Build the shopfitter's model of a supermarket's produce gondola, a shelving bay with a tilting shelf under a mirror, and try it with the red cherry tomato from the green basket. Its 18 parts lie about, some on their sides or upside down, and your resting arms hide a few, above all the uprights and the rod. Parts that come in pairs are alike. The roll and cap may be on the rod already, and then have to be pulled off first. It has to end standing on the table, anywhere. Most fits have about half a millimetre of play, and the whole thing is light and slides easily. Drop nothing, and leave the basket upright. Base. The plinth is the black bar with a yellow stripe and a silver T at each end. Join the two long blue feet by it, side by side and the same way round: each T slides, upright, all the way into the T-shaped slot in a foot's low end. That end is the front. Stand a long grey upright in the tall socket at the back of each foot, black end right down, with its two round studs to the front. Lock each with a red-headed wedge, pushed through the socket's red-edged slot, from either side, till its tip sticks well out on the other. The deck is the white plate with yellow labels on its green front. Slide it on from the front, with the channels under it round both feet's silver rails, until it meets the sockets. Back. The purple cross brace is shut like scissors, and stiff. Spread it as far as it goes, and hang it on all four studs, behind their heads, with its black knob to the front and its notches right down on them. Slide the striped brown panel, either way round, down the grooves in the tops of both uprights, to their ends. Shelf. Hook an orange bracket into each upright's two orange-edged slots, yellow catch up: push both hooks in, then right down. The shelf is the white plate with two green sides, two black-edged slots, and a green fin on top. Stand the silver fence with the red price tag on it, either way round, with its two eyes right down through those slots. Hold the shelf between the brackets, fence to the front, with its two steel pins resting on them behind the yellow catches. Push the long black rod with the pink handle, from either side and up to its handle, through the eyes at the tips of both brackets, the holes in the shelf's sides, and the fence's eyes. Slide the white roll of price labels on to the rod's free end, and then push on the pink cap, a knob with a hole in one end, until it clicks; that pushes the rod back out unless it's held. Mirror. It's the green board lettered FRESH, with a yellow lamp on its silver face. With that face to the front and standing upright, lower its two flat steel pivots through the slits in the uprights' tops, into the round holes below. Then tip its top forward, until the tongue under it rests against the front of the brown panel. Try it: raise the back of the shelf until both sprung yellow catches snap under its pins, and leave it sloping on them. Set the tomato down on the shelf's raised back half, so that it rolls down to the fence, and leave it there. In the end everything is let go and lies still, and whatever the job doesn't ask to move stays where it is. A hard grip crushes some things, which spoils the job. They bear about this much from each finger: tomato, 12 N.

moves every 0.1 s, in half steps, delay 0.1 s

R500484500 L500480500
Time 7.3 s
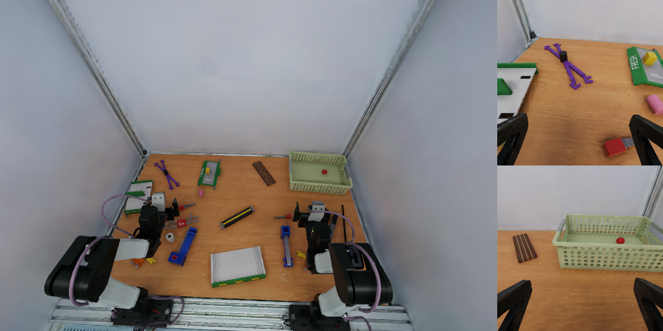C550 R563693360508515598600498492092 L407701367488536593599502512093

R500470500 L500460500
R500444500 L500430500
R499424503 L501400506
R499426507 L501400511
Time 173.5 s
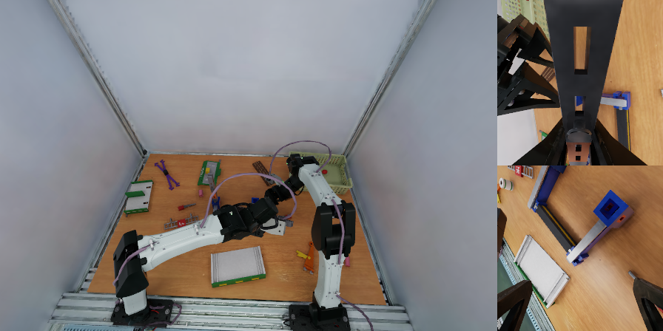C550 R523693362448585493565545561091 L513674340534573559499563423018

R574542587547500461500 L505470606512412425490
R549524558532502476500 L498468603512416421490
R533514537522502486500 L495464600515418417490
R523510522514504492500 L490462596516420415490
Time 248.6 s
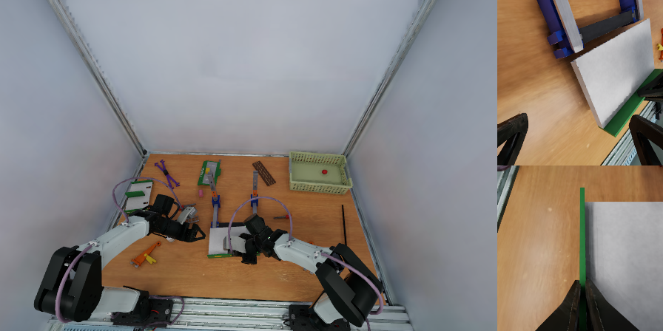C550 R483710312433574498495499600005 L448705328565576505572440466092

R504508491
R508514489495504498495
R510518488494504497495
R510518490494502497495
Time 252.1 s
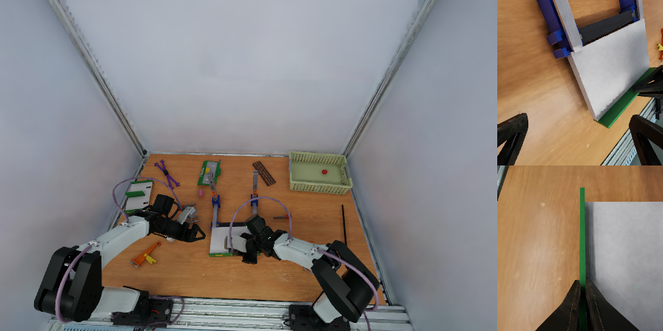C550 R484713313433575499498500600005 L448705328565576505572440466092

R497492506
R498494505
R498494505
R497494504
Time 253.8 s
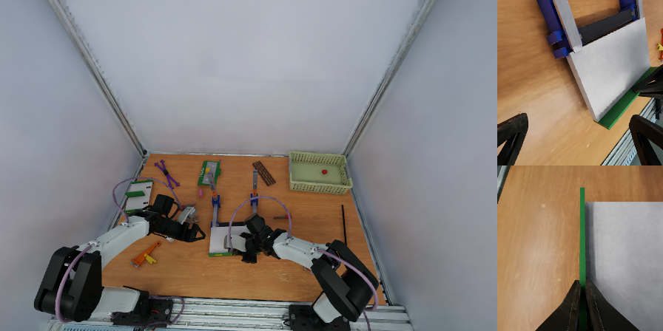C550 R483712314434575498497500600005 L448705328565576505572440466092

R504494469
R505490463499498503495
R506484460
R513492457492498498495
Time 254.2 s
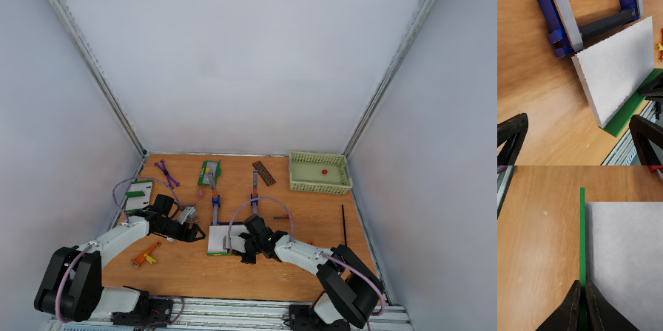C550 R482707314430572503497493600005 L448705328565576505572440466092

R519506447487498493495
R523514442483498489495
R526526452480500488495
R528536463479500486495
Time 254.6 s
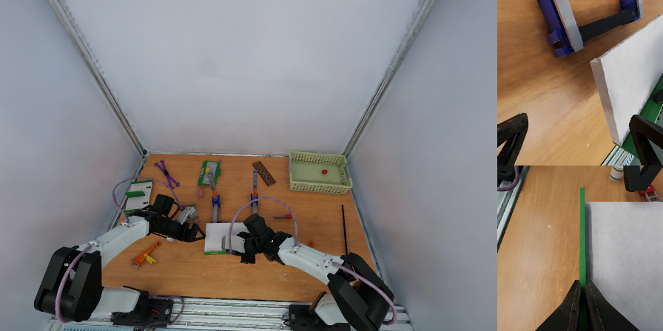C550 R481702312428569503495490599005 L448705328565576505572440466092

R526544472479502486495
R524548478479502486495
R522548481480500488495
R519548485480500488495
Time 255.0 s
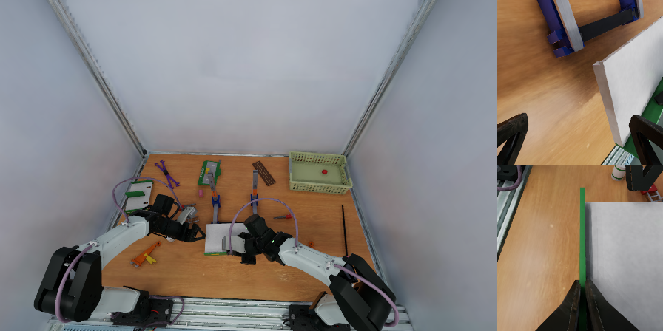C550 R481703312429570503495491600005 L448705328565576505572440466092

R517542489483500489495
R512536489485498492495
R511528487486498494495
R509524484486498494495
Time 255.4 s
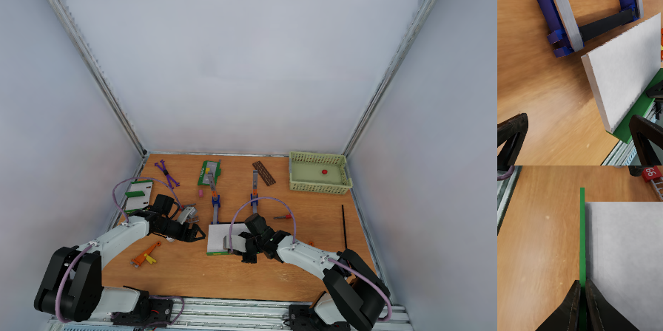C550 R483706313431572502496493600005 L448705328565576505572440466092

R507520480486498496495
R507520478486498496495
R507522478486498494495
R508522477486498494495
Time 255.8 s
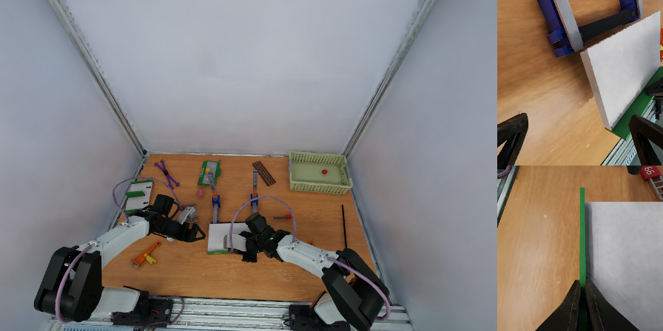C550 R483706314431572502496494600005 L448705328565576505572440466092

R507520478486498496495
R508514482489500497495
R506510486492500498495
R506510490494500497495
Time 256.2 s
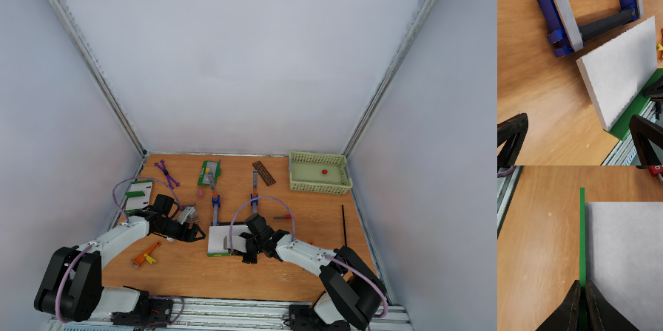C550 R483708312431573499495497600005 L448705328565576505572440466092

R507510492495500496495
R506508494
R505506497
R502502499
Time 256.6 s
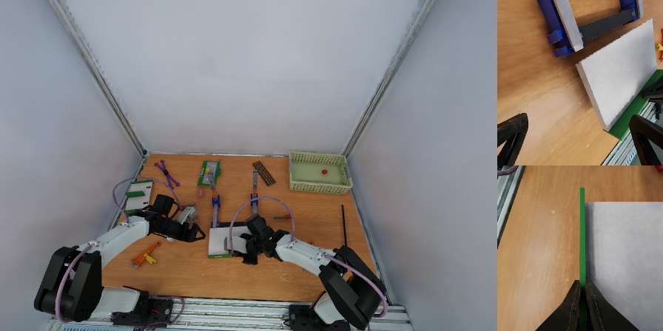C550 R484709311432574497495499600005 L448705328565576505572440466092

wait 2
R503504505
R503506510500502500495
R504508512
R503506514
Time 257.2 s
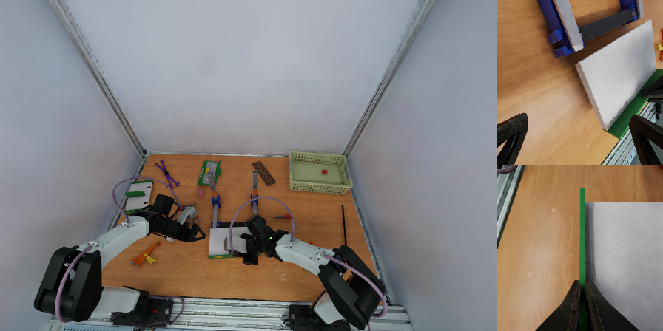C550 R484710311433574497495500600005 L448705328565576505572440466092

R500504516504502503495
R498502517
R496498514505500504495
R495496512505500504495
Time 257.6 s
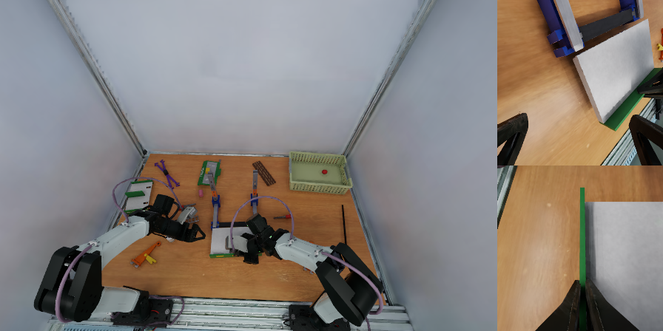C550 R485711312434575497497501600005 L448705328565576505572440466092

R494494510505498504495
R491492509506498506495
R491492509506498506495
R491492509506498506495
R493492508505498504495
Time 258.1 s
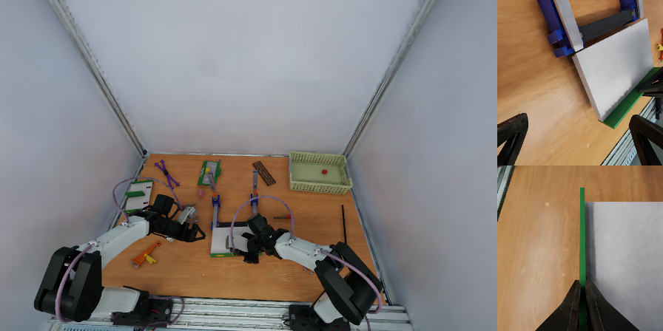C550 R485711313433575497497501600005 L448705328565576505572440466092

R496496505
R497496504
R497496504
R499498503
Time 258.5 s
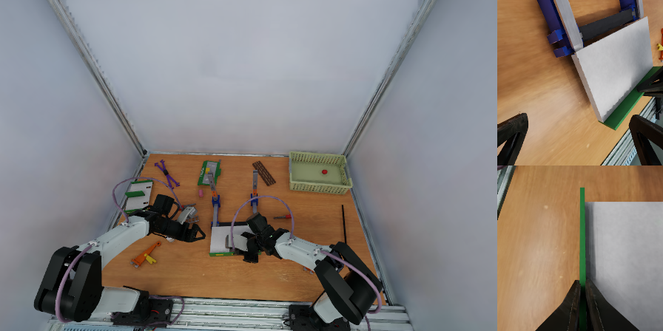C550 R484711314432574498497500600005 L448705328565576505572440466092

hold
hold
R499500503
R497500504
R498502505
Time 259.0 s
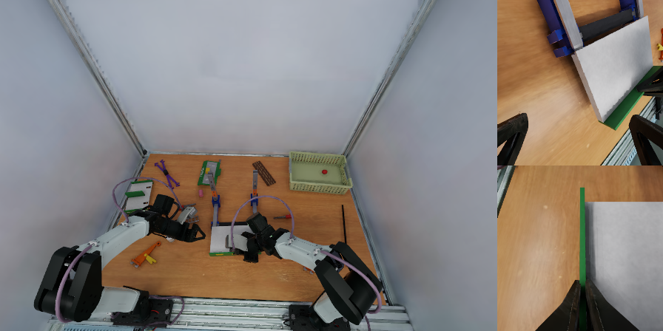C550 R484711314432574498496500600005 L448705328565576505572440466092

R497502506
R497500506
R497500504
hold
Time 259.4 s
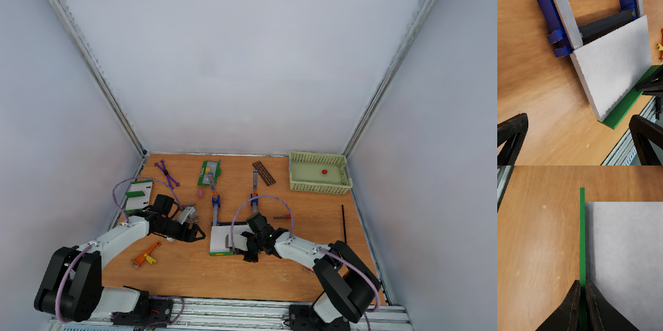C550 R484711314432573498496499600005 L448705328565576505572440466092

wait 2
R500500504
R498500505
R499500507
R501500506
R501500506
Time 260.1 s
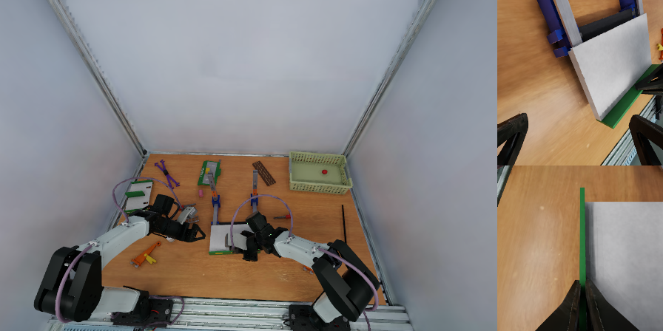C550 R484711315432573498496499600005 L448705328565576505572440466092

R503500505
R501500506
R502500508
R502500508
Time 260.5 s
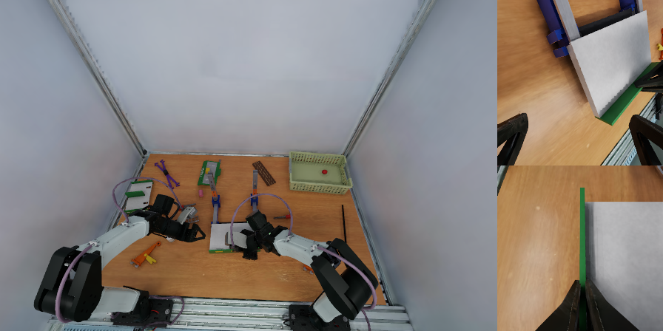C550 R484711317432573499497499600005 L448705328565576505572440466092

R502500508
hold
hold
R502500495
